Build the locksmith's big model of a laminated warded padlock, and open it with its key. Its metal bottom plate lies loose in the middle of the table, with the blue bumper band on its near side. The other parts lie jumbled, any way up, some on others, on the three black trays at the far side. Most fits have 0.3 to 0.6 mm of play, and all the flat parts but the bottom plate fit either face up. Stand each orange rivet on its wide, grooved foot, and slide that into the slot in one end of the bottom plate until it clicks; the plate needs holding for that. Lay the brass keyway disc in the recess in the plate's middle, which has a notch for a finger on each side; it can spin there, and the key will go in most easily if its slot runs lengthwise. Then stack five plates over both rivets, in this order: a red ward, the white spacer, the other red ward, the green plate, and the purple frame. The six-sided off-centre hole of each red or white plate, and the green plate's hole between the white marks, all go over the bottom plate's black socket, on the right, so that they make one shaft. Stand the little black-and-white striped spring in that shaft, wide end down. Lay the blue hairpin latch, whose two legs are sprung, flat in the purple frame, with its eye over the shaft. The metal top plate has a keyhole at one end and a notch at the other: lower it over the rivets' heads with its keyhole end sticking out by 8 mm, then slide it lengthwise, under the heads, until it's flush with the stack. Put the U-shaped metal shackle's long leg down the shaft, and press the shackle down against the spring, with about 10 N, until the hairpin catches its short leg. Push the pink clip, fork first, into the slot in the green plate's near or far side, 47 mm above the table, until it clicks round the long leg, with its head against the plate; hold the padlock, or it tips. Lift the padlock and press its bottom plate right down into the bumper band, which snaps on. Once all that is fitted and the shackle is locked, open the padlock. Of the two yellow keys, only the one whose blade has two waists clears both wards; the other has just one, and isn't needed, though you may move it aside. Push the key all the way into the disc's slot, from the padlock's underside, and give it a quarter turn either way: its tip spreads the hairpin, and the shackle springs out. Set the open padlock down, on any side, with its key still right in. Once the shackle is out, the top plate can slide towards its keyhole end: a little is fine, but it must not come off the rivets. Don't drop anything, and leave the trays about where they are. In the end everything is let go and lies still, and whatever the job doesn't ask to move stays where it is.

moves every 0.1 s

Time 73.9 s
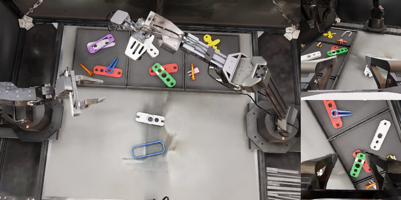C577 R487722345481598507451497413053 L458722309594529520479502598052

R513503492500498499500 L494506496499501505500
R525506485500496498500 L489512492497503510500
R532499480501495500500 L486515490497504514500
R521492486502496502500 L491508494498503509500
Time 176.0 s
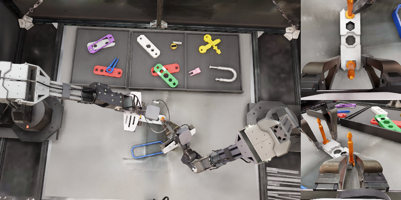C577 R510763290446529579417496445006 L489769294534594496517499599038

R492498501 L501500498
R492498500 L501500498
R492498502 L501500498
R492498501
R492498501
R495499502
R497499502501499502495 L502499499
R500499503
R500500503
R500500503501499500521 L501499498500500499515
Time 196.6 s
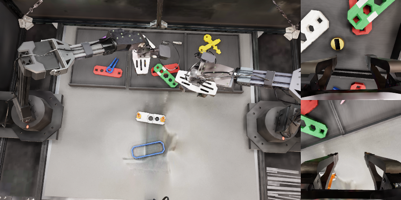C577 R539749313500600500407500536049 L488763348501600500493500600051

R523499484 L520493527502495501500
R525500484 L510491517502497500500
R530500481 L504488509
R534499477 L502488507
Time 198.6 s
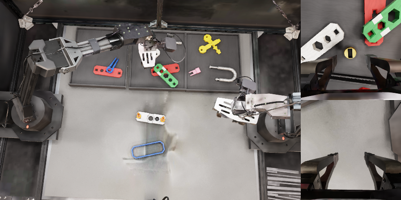C577 R568746289498600499406498535049 L492761354501600502490498599051

R503504501500501497500
R503504501500500497500
R503505501500500497500
R503504501500501497500
R502504500
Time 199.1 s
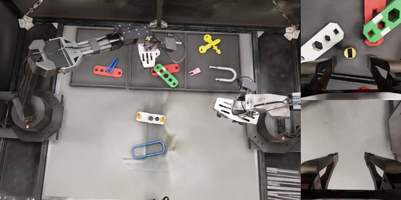C577 R568746288499600499406499535049 L492762354500600502490498599051

R502503500
hold
hold
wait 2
L500506500
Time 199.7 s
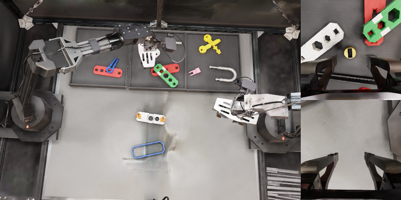C577 R569747288500600499407500536049 L492762354500600502490498599051

L500510500
L500512500
L500514500
L499516499
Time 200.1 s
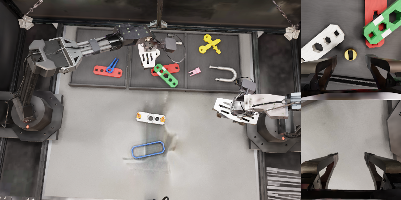C577 R569747288500600499407501536049 L493763354502600503490498599051

L498518498
L498516498
L497516498
L498515499
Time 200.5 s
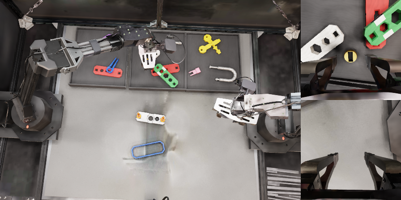C577 R569747288500600499407501536049 L493765354502600503490498599051

L498514499
L498514498
L497512498
L498511499
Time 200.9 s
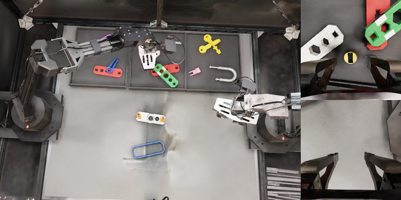C577 R569747288500600499407501536049 L493766354502600503490498599051

L498510499
L498510499
L499507500
L499504500
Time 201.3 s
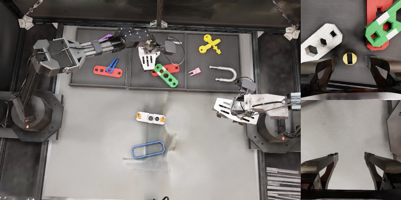C577 R569747288500600499407501536049 L492768354501600502490498599051

hold
hold
hold
L500500500500500500460
L500500500500500500460
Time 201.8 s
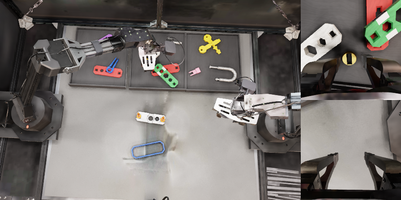C577 R569747288500600499407501536049 L492768353501600501490499599033

L500500500500500500463
L501499501500500500474
L500499501500500500474
L499501501500501500474
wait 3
L500478497
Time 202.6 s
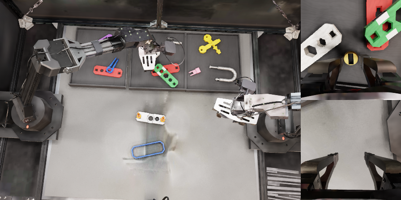C577 R569747288500600499407501536049 L492768353500600501490499600028

L501455492500502500490
L504454479500504499490
L509462467501505498490
L511474456501506498490
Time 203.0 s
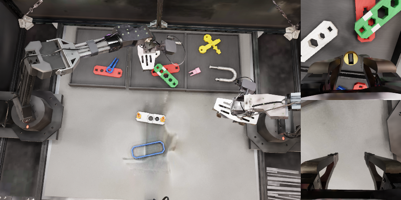C577 R569747288500600499407501536049 L492758348499600501493499600028

L508484464500505499490
L506490465500505499490
L504492462500504499490
L506493455500505499490
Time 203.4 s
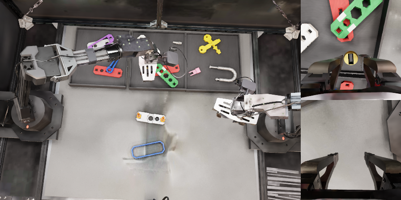C577 R569747288500600499407501536049 L493756337499600501498499600028

L506492463500505499490
L505493464500504499490
L504493461500504499490
L506493455500505498490
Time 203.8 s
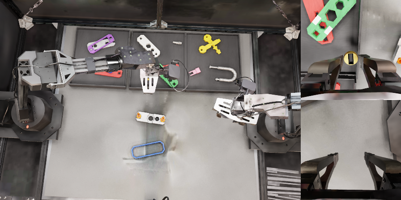C577 R569747288500600499407501536049 L494756326499600501502499600028

L505494463500504499490
L505494464501504499490
L504494461500504499490
L504494454500505499490
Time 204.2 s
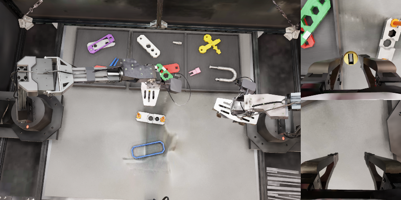C577 R569747288500600499407501536049 L496756314499600501507499600028

L503494463500505499490
L503494464500505498490
L503495462500504499490
L504496459500504499490
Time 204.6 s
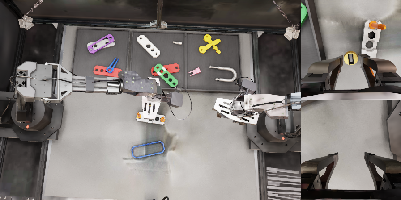C577 R569747288500600499407501536049 L497756303500600502511498599028

L504494463500505499490
L502503475500503499490
L501510485
L500514490
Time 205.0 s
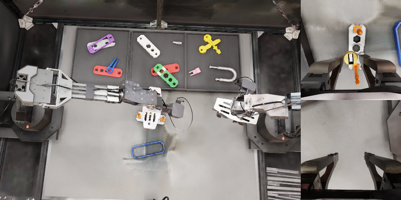C577 R569747288500600499407501536049 L498757296502600502514498599028

L497516490
L497514490499502501490
L497512490
L498510490
